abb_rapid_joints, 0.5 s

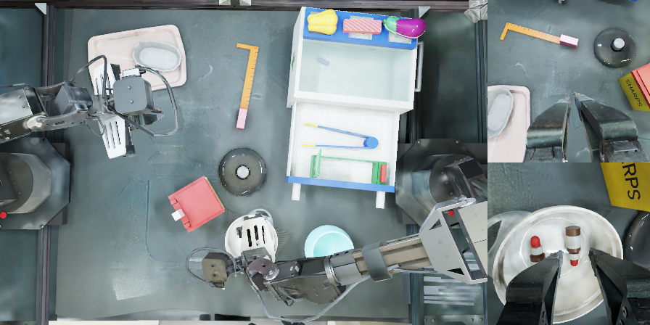R joints 22 23 10 -23 52 27, -112 -33 40, 24 22 -95, 95 13 27, 26. L joints 26 -23 40 -15 34 24, 128 139 195, 12 -63 -77, -98 -19 0, 0. Camera 1 -1 861, 6 -3 -100, 0 -100 3
T_ROB_R: MoveAbsJ [22.0,22.7,9.6,-23.0,52.4,27.3], vmax, fine, tool0;
T_ROB_R: g_MoveTo 25.8;
T_ROB_L: MoveAbsJ [25.9,-22.8,40.2,-15.2,34.3,24.4], vmax, fine, tool0;
T_ROB_L: g_MoveTo 0.0;

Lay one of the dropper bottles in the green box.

T_ROB_R: MoveAbsJ [21.3,25.5,9.5,-23.4,50.9,27.7], vmax, fine, tool0;
T_ROB_R: g_MoveTo 25.2;
